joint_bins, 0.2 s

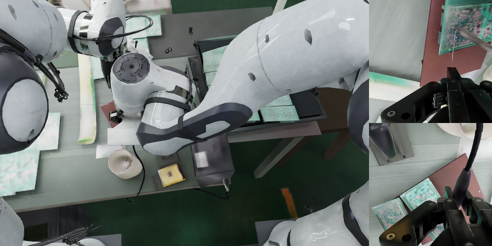R joints -3 20 52 -129 -32 151 70, 379 147 135, 15 17 -97, -2 99 17, 16. L joints -7 21 -5 -115 6 116 -142, 497 208 103, -32 13 -94, -81 -56 20, 0. Camera 16 18 850, 44 -4 -90, -9 -100 0

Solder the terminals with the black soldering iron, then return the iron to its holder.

128 128 128 128 128 128 128 0 128 129 128 127 128 130 128 1
